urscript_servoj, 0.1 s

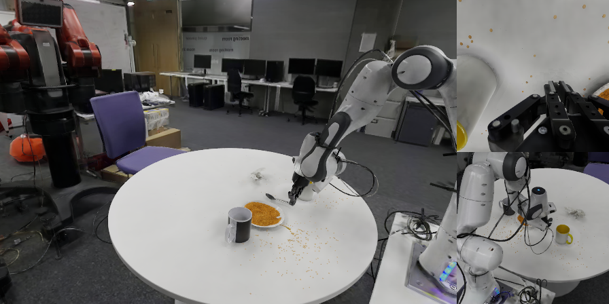R joints 2 28 -5 -137 16 175 -16, 532 -53 35, 17 -2 -98, 4 100 -2, 12. Camera 176 876 659, 57 -73 -38, -78 -63 3
servoj([0.0356, 0.4928, -0.0895, -2.3837, 0.2737, 3.0545, -0.2789])
rq_move(221)

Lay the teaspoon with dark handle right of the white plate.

servoj([0.0426, 0.5153, -0.0951, -2.3619, 0.2703, 3.0522, -0.2768])
rq_move(254)
